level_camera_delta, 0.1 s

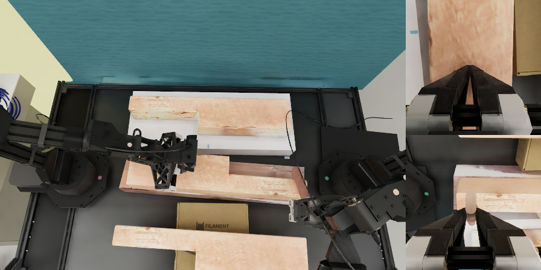R 258 656 58, 1 99 12, -100 0 6, 10. L -53 754 183, 49 87 -4, -7 0 -100, 0. Camera 915, 0 94 35, 100 0 0

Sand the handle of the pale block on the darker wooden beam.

R523499503500501500490 L495510500500500504500
